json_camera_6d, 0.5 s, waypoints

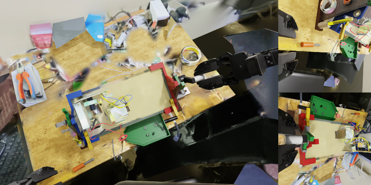R 206 -50 690, -77 23 59, -33 -94 -5, 20. L -290 303 705, 68 -14 71, 52 78 -34, 31. Camera 823, 0 -41 -91
{"right": {"position": [0.206, -0.050, 0.690], "rotation": [-0.548, 0.236, -0.803, -0.328, -0.943, -0.054], "gripper": 0.020}, "left": {"position": [-0.290, 0.303, 0.705], "rotation": [0.510, -0.607, -0.610, 0.521, 0.782, -0.343], "gripper": 0.031}}

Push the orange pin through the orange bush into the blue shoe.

{"right": {"position": [0.207, -0.042, 0.693], "rotation": [-0.549, 0.236, -0.802, -0.335, -0.941, -0.048], "gripper": 0.000}, "left": {"position": [-0.290, 0.303, 0.705], "rotation": [0.510, -0.607, -0.610, 0.520, 0.782, -0.343], "gripper": 0.031}}
